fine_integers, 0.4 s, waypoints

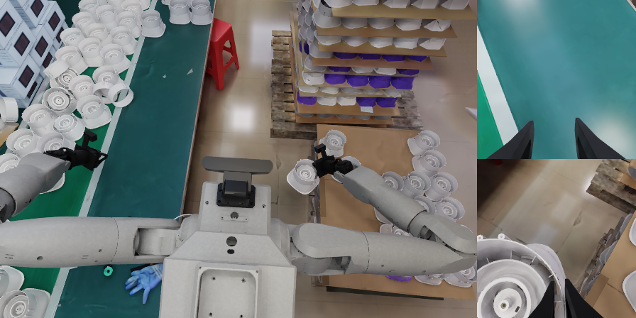R 471 -352 299, 54 35 -77, 54 -84 -1, 9. L 368 563 475, 58 -29 -76, -45 -89 0, 35. Camera -187 -15 1496, 49 2 -87, 5 -100 1
47142,-35171,29891,-26668,-7736,-9646,938,36838,56345,47512,27287,-6553,10060,3542

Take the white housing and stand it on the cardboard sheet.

43411,-49675,25763,-28420,-3674,-10251,0,32154,71016,46355,29064,-1639,10671,3634
